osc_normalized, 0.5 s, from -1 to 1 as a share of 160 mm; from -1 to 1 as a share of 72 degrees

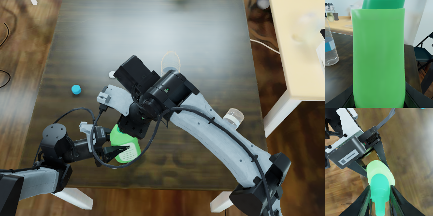R 279 99 235, 3 48 -88, 95 -28 -12, 26. L 275 116 135, 31 -94 -12, -95 -32 6, 40. Camera 2 1 883, 45 1 -89, 3 -100 1

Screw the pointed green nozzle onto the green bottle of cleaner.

[0.003, -0.029, 0.094, 0.006, 0.003, -0.047, 0.70, 0.020, 0.022, 0.001, -0.001, 0.009, 0.013, 0.39]
